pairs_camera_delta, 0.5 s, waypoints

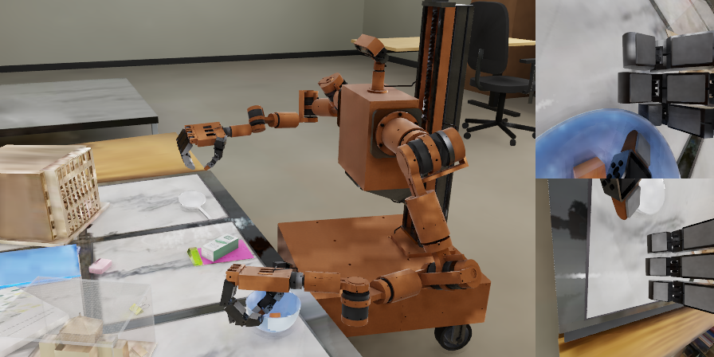R -288 -56 2302, 4 85 52, 86 24 -46, 46, tips -135 -52 131, -145 -104 131, -122 -132 129, -101 -159 116. L -46 373 1398, 7 98 16, -77 16 -62, 0, tips -138 72 115, -119 89 111, -68 85 93, -46 109 83. Base. Camera 879, 0 -94 -34

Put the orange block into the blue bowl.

R: position x=+0 y=+0 z=+0 rotation rx=+0.0 ry=+0.0 rz=+0.0 grip=-1 thumb thumb_x=+0 thumb_y=+0 thumb_z=+0 index index_x=+0 index_y=+0 index_z=+0 middle middle_x=-1 middle_y=+0 middle_z=+0 ring ring_x=+0 ring_y=+0 ring_z=+0 | L: position x=-8 y=+10 z=-27 rotation rx=+0.1 ry=+0.1 rz=+0.0 thumb thumb_x=+0 thumb_y=+0 thumb_z=+0 index index_x=+0 index_y=+0 index_z=+0 middle middle_x=+0 middle_y=+0 middle_z=-1 | base forward=+0 left=+0 turn_left=+0.0
